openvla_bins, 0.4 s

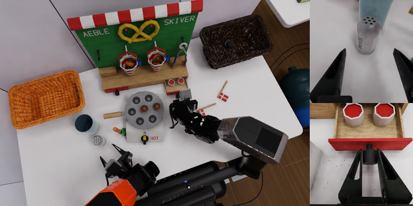R 110 -28 859, -15 -69 71, 99 -16 6, 18. L -182 198 760, -71 -56 42, 67 -72 17, 63. Camera 845, 0 -27 -96

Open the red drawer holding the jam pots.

129 135 126 128 128 128 32 128 128 128 128 128 128 175
